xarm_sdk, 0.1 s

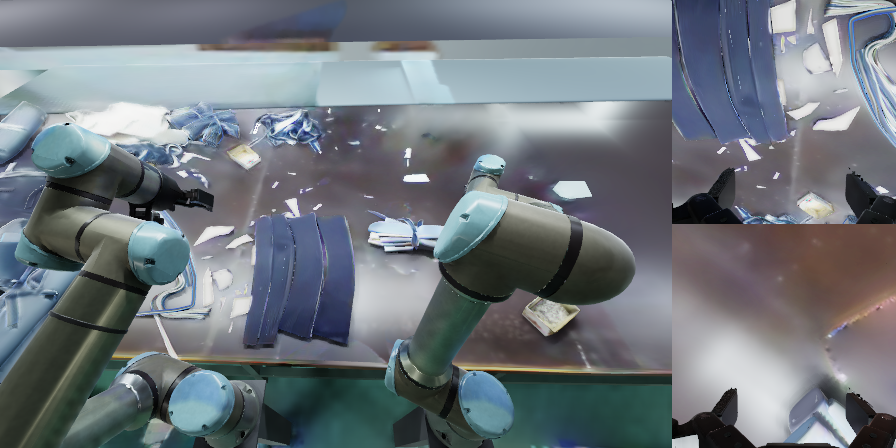R 533 -431 115, -2 -4 -100, -58 81 -2, 88. L 372 360 435, 50 -2 -87, 1 100 -2, 88. Camera -93 1 915, 65 2 -76, 1 -100 -2
right.set_servo_cartesian([533.2, -430.9, 115.2, -178.9, -2.2, -144.4])
right.set_gripper_position(850)
left.set_servo_cartesian([371.9, 359.8, 434.5, -179.0, 29.7, -180.0])
left.set_gripper_position(850)

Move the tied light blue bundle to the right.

right.set_servo_cartesian([559.2, -364.9, 111.0, -180.0, -1.1, -124.3])
right.set_gripper_position(848)
